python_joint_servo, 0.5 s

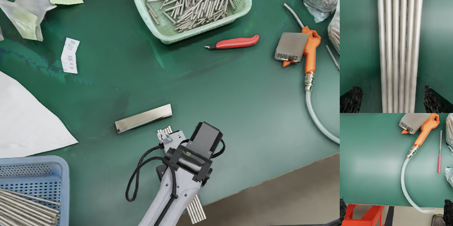R joints -13 78 98 -84 -7 -13, 278 -351 295, 45 3 -89, 2 -100 -2, 94. L joints -49 119 88 -55 -6 -49, 277 18 26, 12 3 -99, -1 -100 -3, 63. Camera 169 86 912, 29 -11 -95, -36 -93 0
right.servo_j([-0.225, 1.359, 1.713, -1.470, -0.123, -0.223])
right.gripper.move(0.094)
left.servo_j([-0.861, 2.075, 1.528, -0.961, -0.113, -0.858])
left.gripper.move(0.063)

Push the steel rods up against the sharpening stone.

left.servo_j([-0.933, 1.921, 1.716, -1.265, -0.128, -0.928])
left.gripper.move(0.080)
